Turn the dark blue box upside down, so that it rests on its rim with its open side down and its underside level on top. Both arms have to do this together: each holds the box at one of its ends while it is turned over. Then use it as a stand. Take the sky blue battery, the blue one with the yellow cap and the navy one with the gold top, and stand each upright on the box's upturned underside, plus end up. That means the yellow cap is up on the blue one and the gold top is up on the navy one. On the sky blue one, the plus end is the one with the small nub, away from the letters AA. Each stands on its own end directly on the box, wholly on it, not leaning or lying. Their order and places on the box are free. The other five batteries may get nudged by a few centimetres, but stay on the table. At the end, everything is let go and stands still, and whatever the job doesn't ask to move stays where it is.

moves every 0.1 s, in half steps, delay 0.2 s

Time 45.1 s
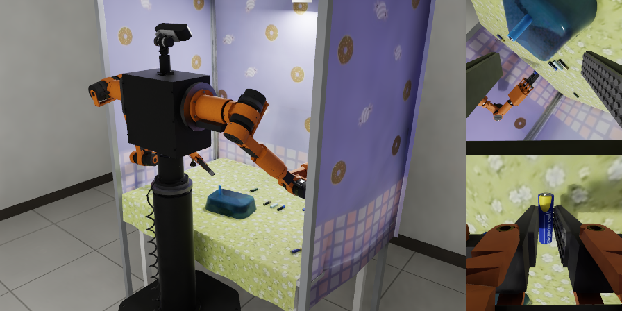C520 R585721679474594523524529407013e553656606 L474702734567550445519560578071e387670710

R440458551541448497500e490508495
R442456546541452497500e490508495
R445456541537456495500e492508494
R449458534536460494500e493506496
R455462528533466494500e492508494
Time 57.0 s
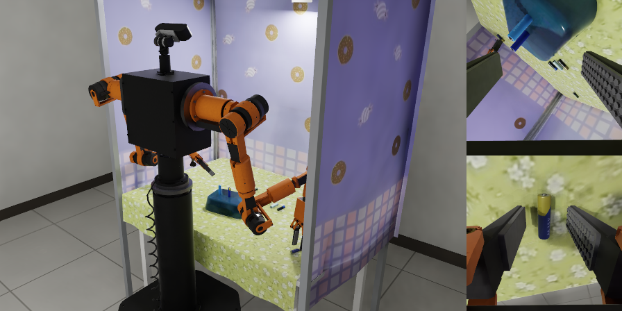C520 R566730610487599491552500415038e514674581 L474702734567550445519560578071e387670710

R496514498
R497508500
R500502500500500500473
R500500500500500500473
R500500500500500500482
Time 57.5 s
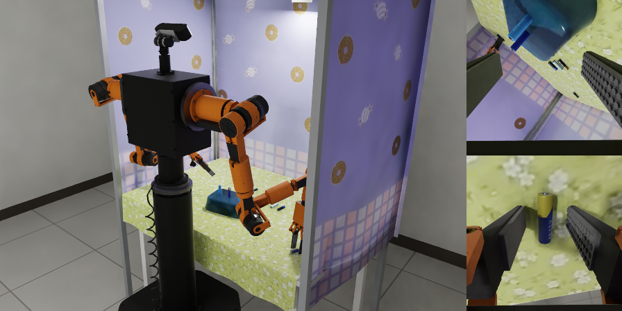C520 R565733609486599491552500415034e513674580 L474702734567550445519560578071e387670710

hold
hold
hold
hold
R500488500
R500476500
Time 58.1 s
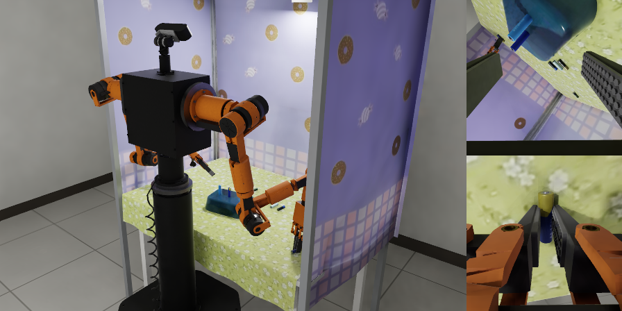C520 R565733609486599491552500415012e513674581 L474702734567550445519560578071e387670710

R500472500
R500472500
R500484500
R500496500
R503498500
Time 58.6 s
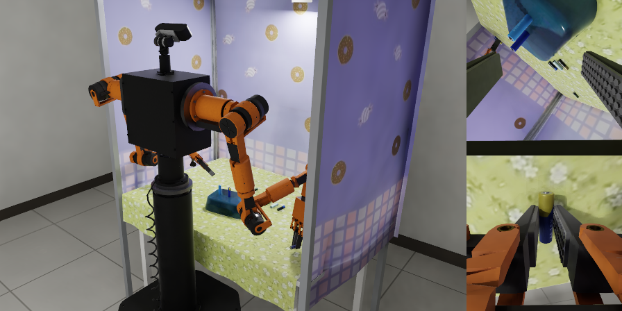C520 R564728609485599492552500414013e514674581 L474702734567550445519560578071e387670710

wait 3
R494500508503496503500e501500501
R483496532511484509500e504498507
R468490563524466516500e508496514
R454482588535454519500e509496521
R445470602543446522500e509494524
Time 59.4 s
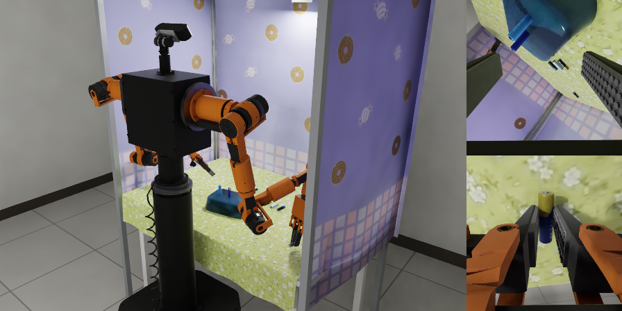C520 R562727614482598496560508420013e515674583 L474702734567550445519560578071e387670710

R437458606549440523500e513494529
R436446604555438520500e513492529
R436438596556440516500e512492527
R441434580553446513500e512492524
R451440562546454511500e512492522
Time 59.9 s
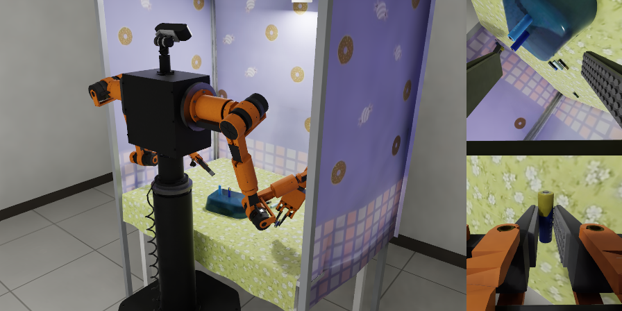C520 R546716641458588522586546477013e518672589 L474702734567550445519560578071e387670710

R465452544537466507500e508494517
R481470526523482503500e504496510
R494488508507494502500e501498504
hold
hold
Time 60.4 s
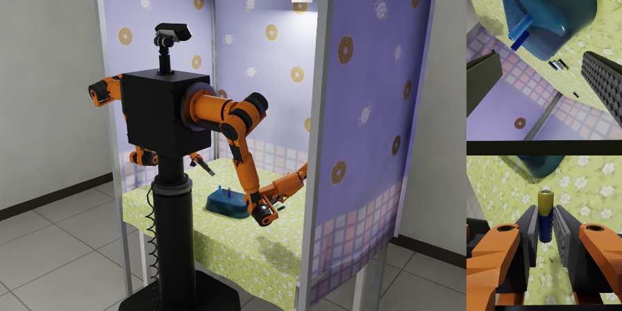C520 R536704654443576533582552521013e520671593 L474702734567550445519560578071e387670710

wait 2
R497502506503498500500e499500501
R490504518510492502500e497500503
R481506535521484505500e497500503
R472508549532478505500e496500504
R463510560538476505500e493500504
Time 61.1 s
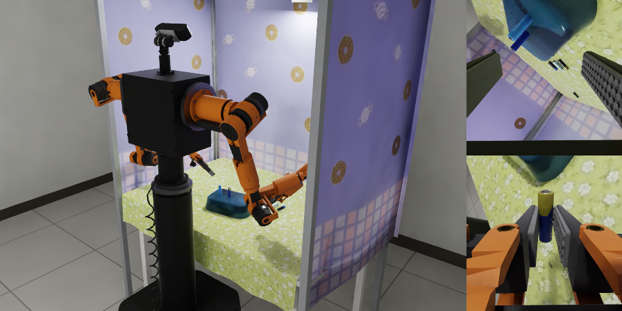C520 R534704656441573534580552529013e520670594 L474702734567550445519560578071e387670710

R456510569542476507500e493498507
R451506574549478509500e491498508
R448502576552482509500e490498507
R448502576549486509500e493498507
R450500572549492509500e493498507
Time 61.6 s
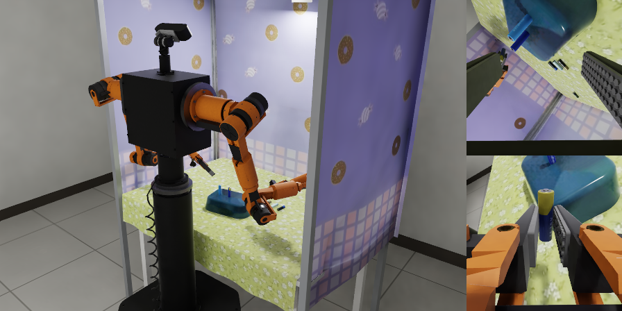C520 R524707672429555544568538562013e519670596 L474702734567550445519560578071e387670710

R456498567545496507500e493498507
R461500561539500507500e494498508
R467502550532504505500e494498505
R475502540525504504500e493498504
R484504529518504502500e497498506
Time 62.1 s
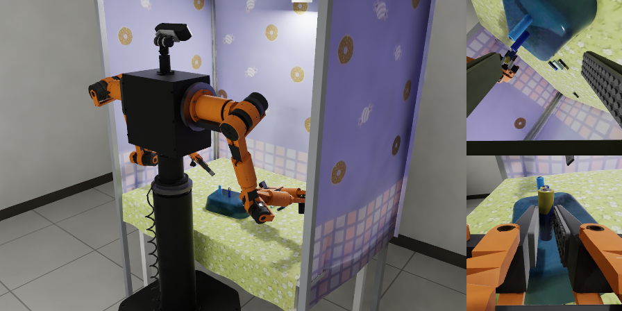C520 R511707691423527557561509578013e517670597 L474702734567550445519560578071e387670710

R491502517510504502500e497500503
R496500507e500500500
hold
hold
hold
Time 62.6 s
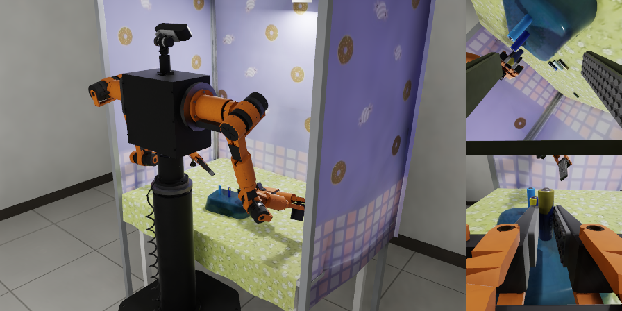C520 R507707698424516563564498577013e516669598 L474702734567550445519560578071e387670710

hold
R501512499
R501524499
R500524500
R500518500
R501514499
R501510499
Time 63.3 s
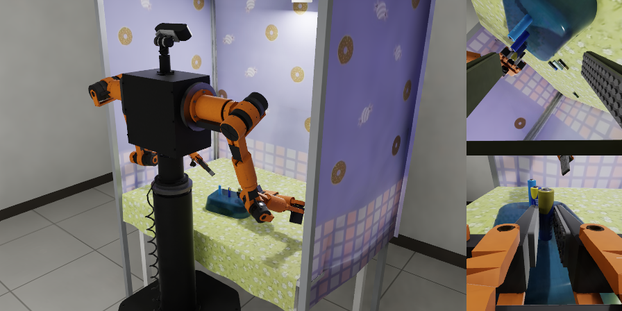C520 R507711698424516563563499577013e517669598 L474702734567550445519560578071e387670710

R500508500
R500504500500500500527
R501502501500500500527
R500502500500500500519
hold
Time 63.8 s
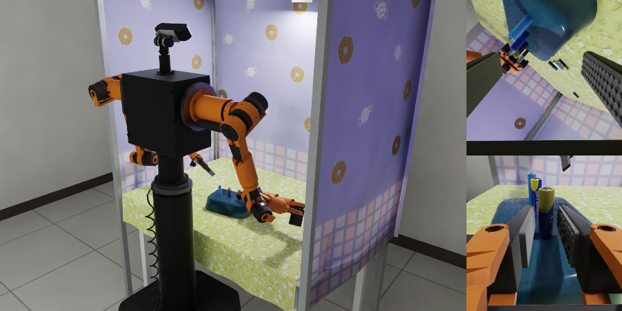C520 R507713698424516563563499577028e518669598 L474702734567550445519560578071e387670710

hold
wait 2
R510496493
R517490486
R520490484
R513494490
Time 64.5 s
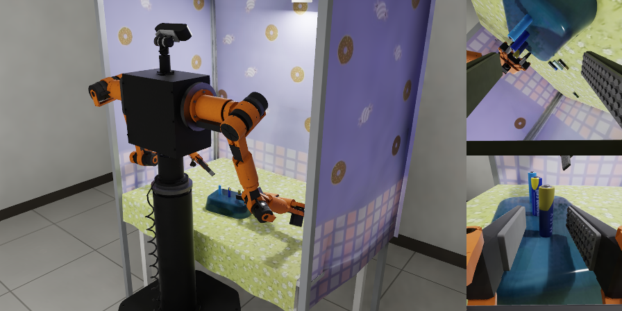C520 R507713698424516563563499577039e519669598 L474702734567550445519560578071e387670710

R510490490
R513484488
R516482488
R509490492
R506488495
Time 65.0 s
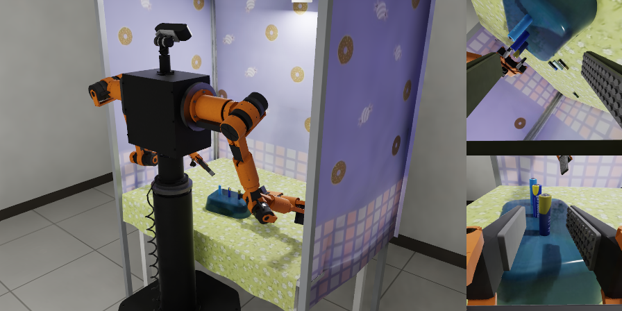C520 R512710694424516562563499578039e520670596 L474702734567550445519560578071e387670710

R509478492
R510476490
R506486495
R506486495
R509478492
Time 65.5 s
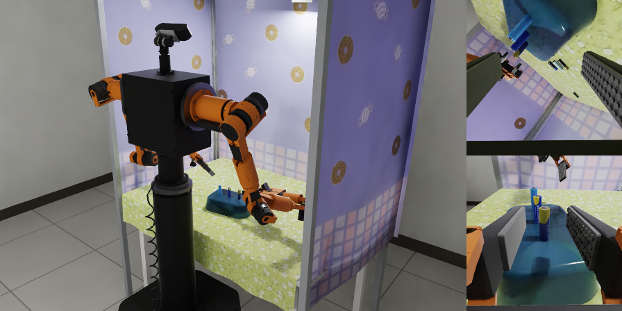C520 R514705692424516563563499578039e519670595 L474702734567550445519560578071e387670710

R510476493
R506486495
R501496499
hold
hold
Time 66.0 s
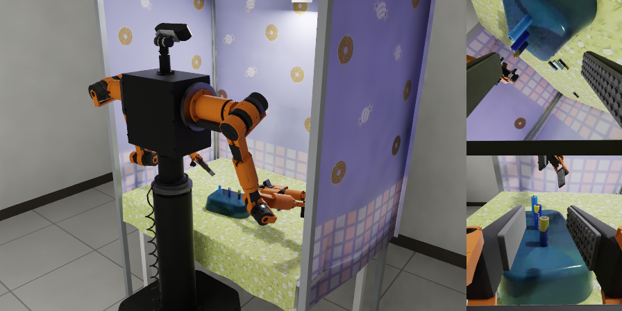C520 R516700691424516563563498578039e519670595 L474702734567550445519560578071e387670710

hold
hold
hold
hold
hold
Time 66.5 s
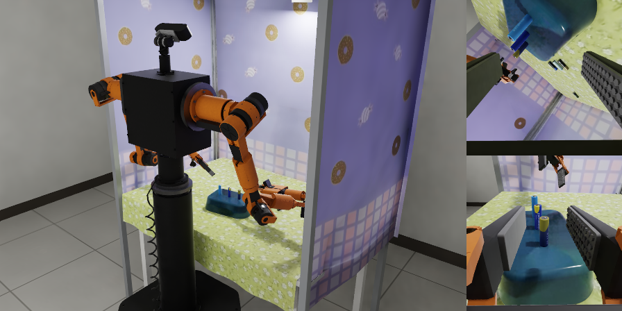C520 R516700691424516563563499578039e519670595 L474702734567550445519560578071e387670710

hold
hold
hold
hold
hold
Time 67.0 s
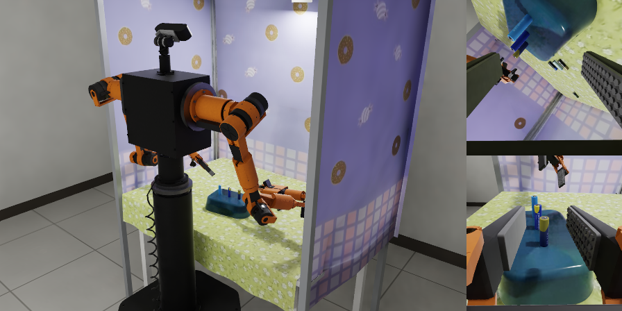C520 R516700691424516563563499578039e519670595 L474702734567550445519560578071e387670710

hold
hold
hold
hold
hold
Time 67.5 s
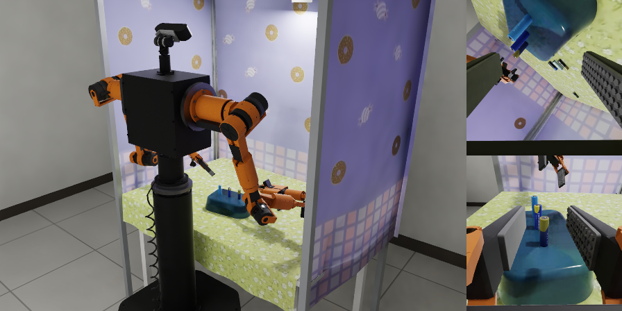C520 R516700691424516563563499578039e519670595 L474702734567550445519560578071e387670710

done
